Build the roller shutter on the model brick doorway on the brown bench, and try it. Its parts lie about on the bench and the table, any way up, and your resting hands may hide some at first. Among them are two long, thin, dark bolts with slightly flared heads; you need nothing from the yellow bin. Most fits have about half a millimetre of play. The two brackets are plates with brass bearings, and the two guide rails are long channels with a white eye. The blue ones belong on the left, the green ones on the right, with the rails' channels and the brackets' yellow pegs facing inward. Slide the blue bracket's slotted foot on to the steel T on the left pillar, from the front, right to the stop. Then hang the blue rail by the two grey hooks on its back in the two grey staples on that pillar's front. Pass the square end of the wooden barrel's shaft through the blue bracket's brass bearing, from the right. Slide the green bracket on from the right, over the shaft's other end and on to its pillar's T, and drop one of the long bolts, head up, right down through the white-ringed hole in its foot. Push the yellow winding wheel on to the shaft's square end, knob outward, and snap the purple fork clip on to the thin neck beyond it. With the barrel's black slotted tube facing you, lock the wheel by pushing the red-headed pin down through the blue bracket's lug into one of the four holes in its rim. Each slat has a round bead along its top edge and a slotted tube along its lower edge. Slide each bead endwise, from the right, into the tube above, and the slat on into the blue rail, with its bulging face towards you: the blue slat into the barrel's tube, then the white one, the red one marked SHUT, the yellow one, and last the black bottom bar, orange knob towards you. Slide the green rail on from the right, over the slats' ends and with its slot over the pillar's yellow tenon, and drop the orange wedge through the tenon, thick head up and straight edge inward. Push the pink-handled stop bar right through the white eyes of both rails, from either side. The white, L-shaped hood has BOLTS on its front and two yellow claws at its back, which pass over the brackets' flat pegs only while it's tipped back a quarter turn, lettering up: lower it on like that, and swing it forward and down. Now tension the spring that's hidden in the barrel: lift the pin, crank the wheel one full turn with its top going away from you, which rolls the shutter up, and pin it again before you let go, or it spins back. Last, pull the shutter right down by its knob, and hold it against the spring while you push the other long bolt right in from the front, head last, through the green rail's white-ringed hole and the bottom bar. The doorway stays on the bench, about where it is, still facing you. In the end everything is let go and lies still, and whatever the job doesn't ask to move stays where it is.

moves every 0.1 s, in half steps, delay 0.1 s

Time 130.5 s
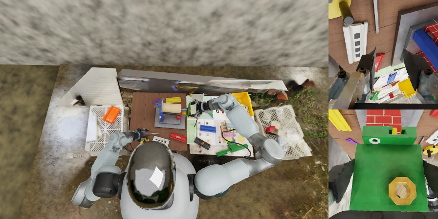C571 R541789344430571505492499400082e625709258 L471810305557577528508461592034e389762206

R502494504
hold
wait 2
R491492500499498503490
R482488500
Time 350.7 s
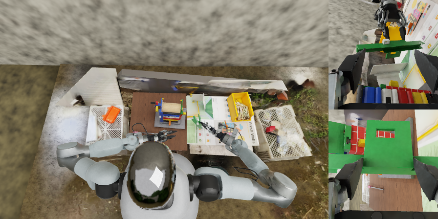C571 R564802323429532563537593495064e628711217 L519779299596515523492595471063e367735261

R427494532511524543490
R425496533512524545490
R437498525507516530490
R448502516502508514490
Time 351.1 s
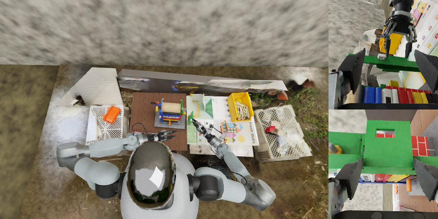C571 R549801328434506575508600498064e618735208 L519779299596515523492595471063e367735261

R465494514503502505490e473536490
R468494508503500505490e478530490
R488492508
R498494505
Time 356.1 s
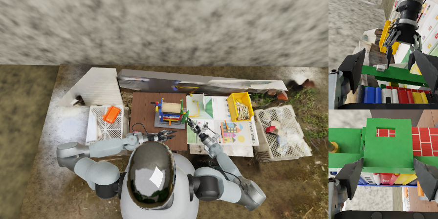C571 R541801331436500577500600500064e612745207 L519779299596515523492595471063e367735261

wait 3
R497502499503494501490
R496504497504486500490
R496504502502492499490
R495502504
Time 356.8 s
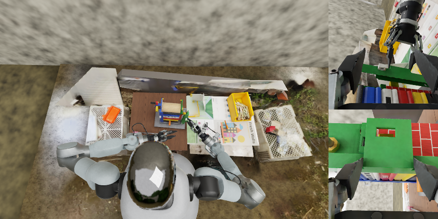C571 R541801330432499573500600501064e612745208 L519779299596515523492595471063e367735261

R489500501
R487500501
R486500502
R486498502
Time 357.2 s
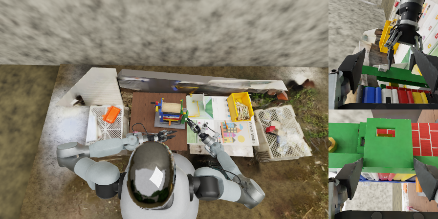C571 R540802330432500573501600501064e612745209 L519779299596515523492595471063e367735261

R489496501
R491496500
R491496500
R491496500
R491496500
R493496499
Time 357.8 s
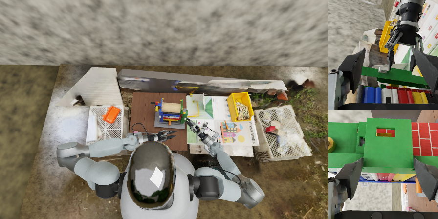C571 R540802331432500573501600501064e612746209 L519779299596515523492595471063e367735261

R493498499
R493498499
R495498498
R496498500
R497498499
R497498499
R497498499
R497498499
R497498499
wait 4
R502498499
R505496497500500504490
R507496497
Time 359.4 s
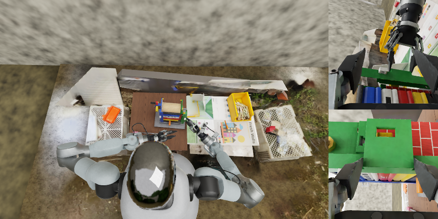C571 R539801330431499573500600501064e612746209 L519779299596515523492595471063e367735261

R512504501
R512508501
R512508501
R512508501
R512508503
R512508503
R510508502
R510508502
R510508502
R510508502
R512508501
R510506502
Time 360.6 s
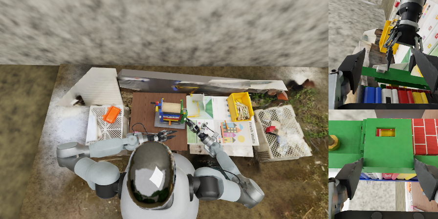C571 R539800330431497572498600501064e612746209 L519779299596515523492595471063e367735261

R508504503
R506504504
R506504504
R505504502
R505504502
R505504502
R505504502
R505504502
R505502502
hold
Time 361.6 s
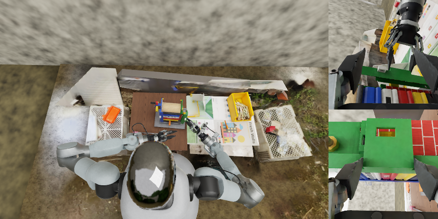C571 R539801330432498573498600501064e612746209 L519779299596515523492595471063e367735261

hold
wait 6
R501500502501500502490
R502502504
R499502503
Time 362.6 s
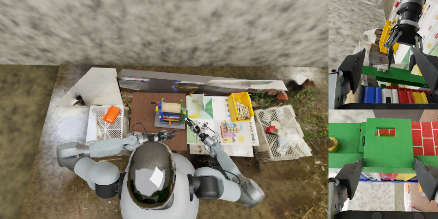C571 R540801330432498573498600501064e612746209 L519779299596515523492595471063e367735261

R494500501
R491500500
R491500500
R491500500
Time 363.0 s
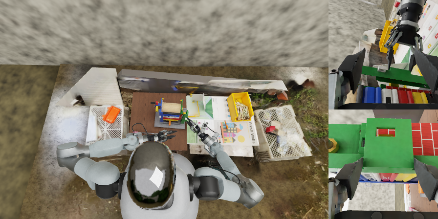C571 R540801331432498573498600501064e611746209 L519779299596515523492595471063e367735261

R491500500
R488500499
R488500499
R487500500
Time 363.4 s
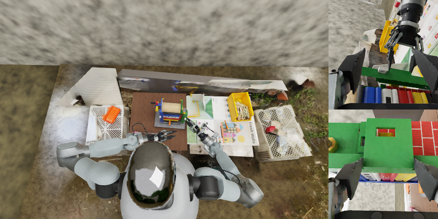C571 R539802331432498573498600501064e611747209 L519779299596515523492595471063e367735261

R487500500
R489500501
R487500501
R487500501
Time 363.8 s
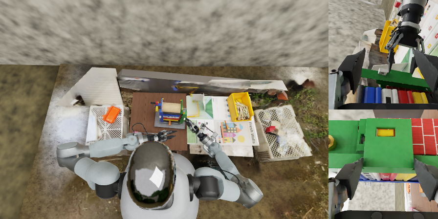C571 R537802331432498573498600501064e611747209 L519779299596515523492595471063e367735261

R489500501
R494500501
R494500501
R494500501
R496500500
R496500500
R496500500
R496500500
R496500500
R496500500
R496500500
R496500500
R496500500
R496500500
R493500499
R489500501
R487500500
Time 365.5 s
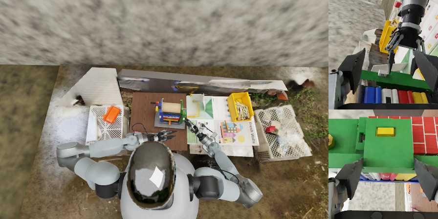C571 R536802331432498573498600501064e610748209 L519779299596515523492595471063e367735261

R487500500
R489500501
R485500501499500498490
R489500501
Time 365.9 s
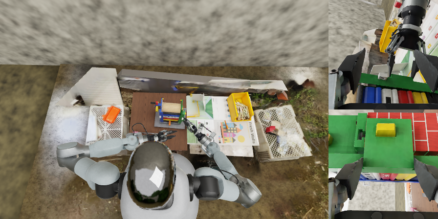C571 R534802331432498573498600501064e610749209 L519779299596515523492595471063e367735261

R491500500
R493502499
R493500499
R491500500
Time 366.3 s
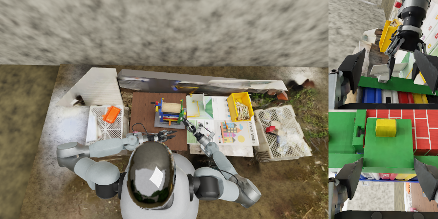C571 R532802331432498573499600501064e609749209 L519779299596515523492595471063e367735261

R488500499
R488500499
R493500499
R495500498
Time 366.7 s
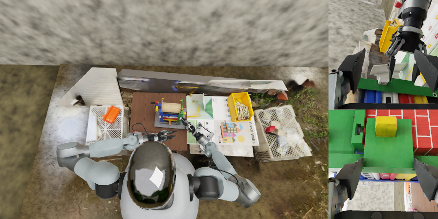C571 R531802331432498573499600501064e609750209 L519779299596515523492595471063e367735261

R495500498
R495500498
R495500498
R495500498
R496500500
R495500498
R495500498
R496500500
R495500498
R495500498
R495500498
R495500498500498500522
R495500498500498500522
R497502499498500501518
R497504499498500501507
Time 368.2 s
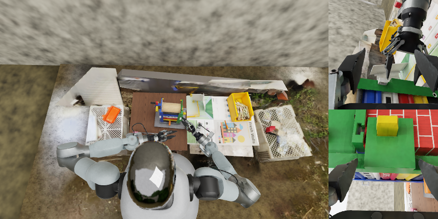C571 R531801331432498573499600502078e609750209 L519779299596515523492595471063e367735261

R498502496
R498504496
R499504498
R501504497
R503504492
R507504488
R517504479
R524504476
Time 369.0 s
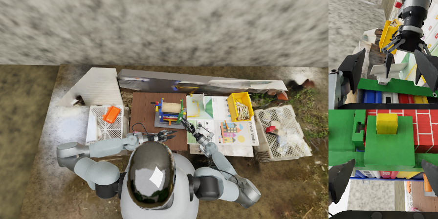C571 R531801330432498573499600501084e609749208 L519779299596515523492595471063e367735261

R542506458
R555506443
R539510460
R516508486
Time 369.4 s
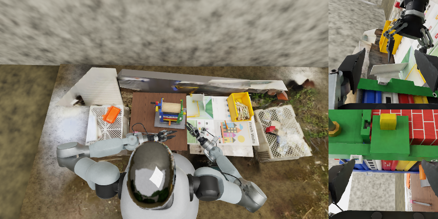C571 R538801322432498573498600501084e613743205 L519779299596515523492595471063e367735261

R504502498
R504502498
R504502498
R504502498
R504502498
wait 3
R528510498501494488460
R552518498505490478460
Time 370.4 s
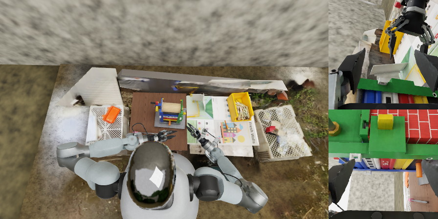C571 R540802321431499572500600501081e614741205 L519779299596515523492595471063e367735261

R588526503505486464460
R601530503505482458474
R612528507506482455486
R607528507504482456494e524456524
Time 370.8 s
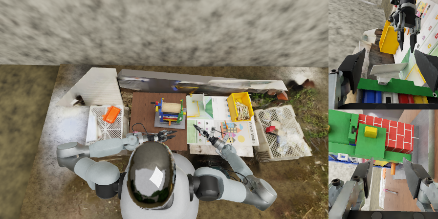C571 R554807320425512565521598505039e620733209 L519779299596515523492595471063e367735261

R605530506501484455500e523456520
R605524513500486453500
R603524512499488452500
R599522513498488454500
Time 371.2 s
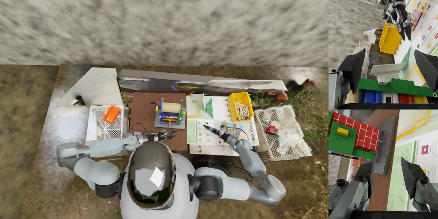C571 R578814321427540555554584511033e626722216 L519779299596515523492595471063e367735261

R594522511497488455500
R592522512496490453500
R588522509495492452500
R583520507496492453500
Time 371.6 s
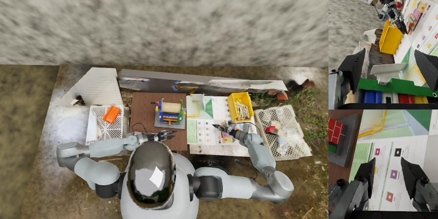C571 R598820323441564549578561514033e629712220 L519779299596515523492595471063e367735261

R577516508496492453500e506470508
R575514509494492454500e505474506
R570510503497494455500
R572510497498496454500
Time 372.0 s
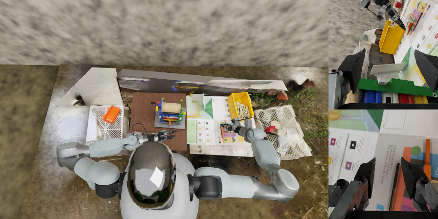C571 R616823324465583544594531517033e630703223 L519779299596515523492595471063e367735261

R550500461502502462500
R533486434509506467500
R520496420501500473500
R505506427497500484500
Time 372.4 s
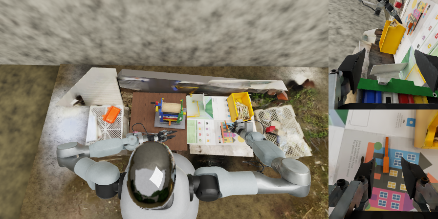C571 R628821320490586550599503515033e630681233 L519779299596515523492595471063e367735261

R501502464499502494500
R496500486
hold
hold
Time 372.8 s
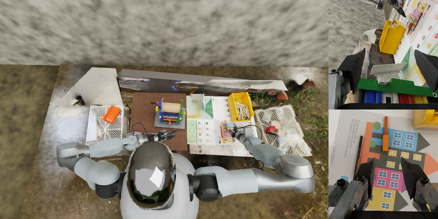C571 R629821313494587549599499514033e629674237 L519779299596515523492595471063e367735261

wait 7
R500500500
hold
hold
hold
hold
R498522514
R497542526
R497544526
R501534522
R502526519
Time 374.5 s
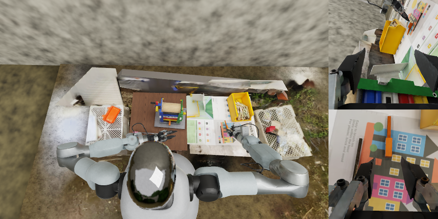C571 R627828316494587549599499515033e631685231 L519779299596515523492595471063e367735261

R503516512
R503510512
R501510513
R501512511
